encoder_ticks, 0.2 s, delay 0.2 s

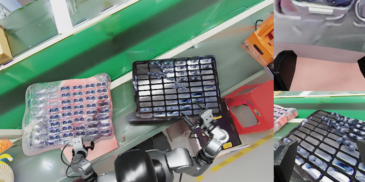R joints 17 -15 -70 -39 22 48 79, 167 -282 209, 88 36 -30, 35 -93 -8, 80. L joints 13 26 25 -31 10 68 -47, 176 281 16, 50 -7 -86, -11 -99 2, 79. Camera 146 -50 1084, 20 -3 -98, -32 -95 -4
2237,1877,1255,1609,2297,2600,2948,80,2195,2343,2336,1699,2165,2827,1515,79

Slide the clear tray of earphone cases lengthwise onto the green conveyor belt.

2237,1877,1255,1609,2297,2600,2948,80,2026,2310,2247,1731,2207,2936,1602,80
